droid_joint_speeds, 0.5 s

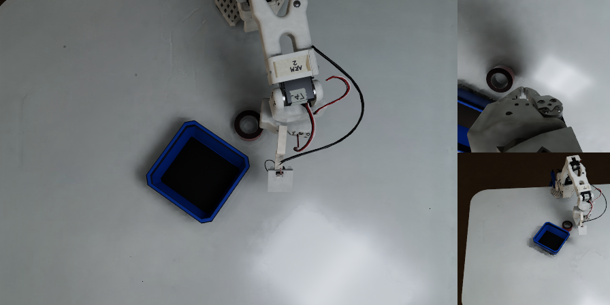R joints -8 7 8 74 75, 206 38 40, 2 -2 -100, 17 99 -1, 0. Camera 350 -40 688, -18 -1 -98, 7 100 -3

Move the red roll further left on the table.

[0.42, -0.28, 0.25, 0.10, -0.14, 0.49]
